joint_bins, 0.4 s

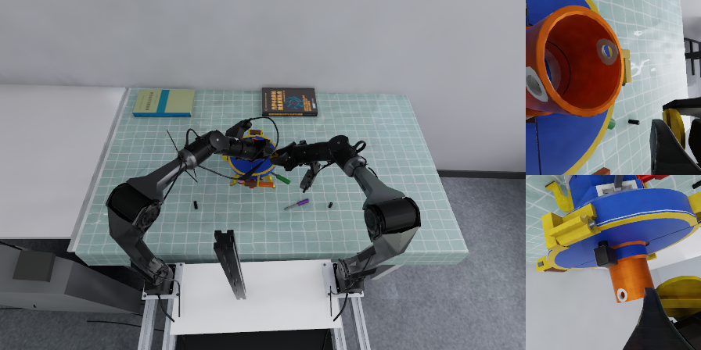R joints 12 90 -61 65 50 101, 332 -72 221, 27 80 -53, -87 44 23, 39. L joints -36 97 -78 -46 38 -6, 341 -40 230, 28 -73 -62, -14 -67 73, 20. Camera -194 -8 968, 52 -2 -85, -1 -100 2

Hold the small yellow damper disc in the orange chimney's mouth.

128 128 128 128 128 128 0 128 128 128 128 128 128 48
